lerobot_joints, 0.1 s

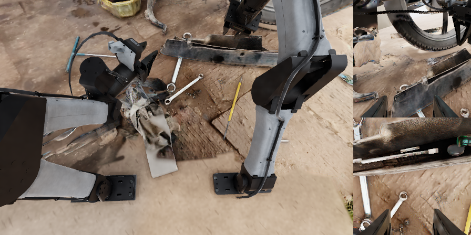R joints 2 136 150 -87 -4 21, 504 -211 208, 30 8 -95, -29 -94 -17, 40. L joints -12 99 33 70 28 8, 412 71 230, 77 -64 5, -63 -76 -16, 42. Camera 55 1 598, 33 -3 -94, -3 -100 2
{"right_j1.pos": 1.8, "right_j2.pos": 135.7, "right_j3.pos": 150.1, "right_j4.pos": -86.7, "right_j5.pos": -4.1, "right_j6.pos": 20.8, "right_grip.pos": 41, "left_j1.pos": -11.9, "left_j2.pos": 99.4, "left_j3.pos": 33.0, "left_j4.pos": 69.8, "left_j5.pos": 27.9, "left_j6.pos": 7.6, "left_grip.pos": 43}

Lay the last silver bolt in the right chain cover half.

{"right_j1.pos": 2.8, "right_j2.pos": 129.8, "right_j3.pos": 146.6, "right_j4.pos": -85.8, "right_j5.pos": -2.5, "right_j6.pos": 13.9, "right_grip.pos": 42, "left_j1.pos": -11.9, "left_j2.pos": 99.4, "left_j3.pos": 33.0, "left_j4.pos": 69.8, "left_j5.pos": 27.9, "left_j6.pos": 7.6, "left_grip.pos": 43}
